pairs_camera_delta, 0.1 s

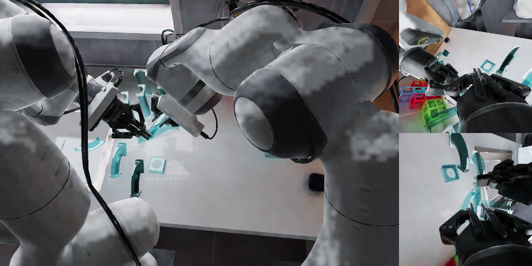R -128 -38 1005, -57 42 71, -76 -59 -26, 24. L -157 5 955, 75 56 34, -64 75 18, 7. Camera 1117, -6 -53 -84

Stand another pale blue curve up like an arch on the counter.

R: position x=-1 y=-1 z=+2 grip=-24 | L: position x=+0 y=+0 z=+0 grip=-7
